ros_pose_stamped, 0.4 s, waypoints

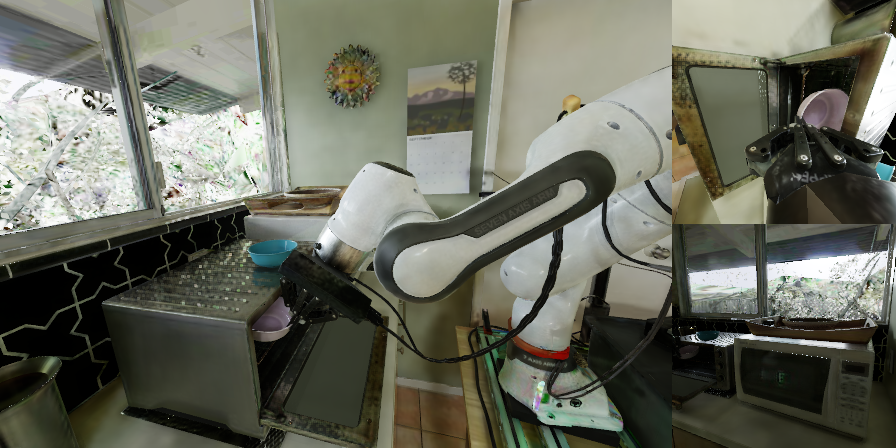R 487 292 182, 54 5 -84, 83 11 54, 3. Camera 239 663 476, 37 -90 -23, -93 -37 -4
pose: {position: {x: 0.4873, y: 0.2924, z: 0.1816}, orientation: {x: 0.635, y: 0.719, z: 0.207, w: 0.193}}
gripper: {position: 0.0029}

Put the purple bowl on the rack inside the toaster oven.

pose: {position: {x: 0.4849, y: 0.2924, z: 0.1956}, orientation: {x: 0.635, y: 0.719, z: 0.207, w: 0.194}}
gripper: {position: 0.0221}
